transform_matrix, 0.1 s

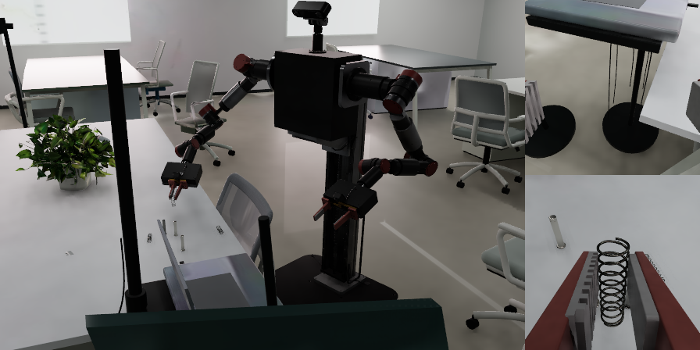R 550 -253 135, 74 53 -42, 59 -81 1, 14. L 443 400 220, 93 -1 -36, -1 -100 1, 70. Base. Camera 1535 1269 868, -65 -68 -34, -72 69 0
right matrix: 0.339 0.585 0.737 0.550 0.255 -0.811 0.527 -0.253 0.906 0.010 -0.424 0.135; gripper: 0.014
left matrix: 0.362 -0.007 0.932 0.443 0.008 -1.000 -0.010 0.400 0.932 0.011 -0.362 0.220; gripper: 0.070
base: 0.000 0.000 0.000

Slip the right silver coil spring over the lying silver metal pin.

right matrix: 0.275 0.627 0.729 0.570 0.258 -0.779 0.572 -0.260 0.926 0.031 -0.376 0.135; gripper: 0.007
left matrix: 0.362 -0.006 0.932 0.443 0.008 -1.000 -0.010 0.400 0.932 0.011 -0.362 0.221
